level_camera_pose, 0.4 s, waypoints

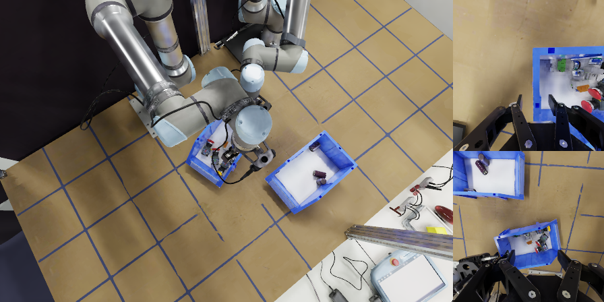R 47 735 211, -3 99 11, -75 5 -66, 88. L 82 923 418, 0 100 0, -58 0 -82, 56. Camera 1048, 0 96 26, 100 0 0
R512684303497599511425505434088 L520731355500600500442500418056

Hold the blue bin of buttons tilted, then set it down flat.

L520732354500600500443500418005
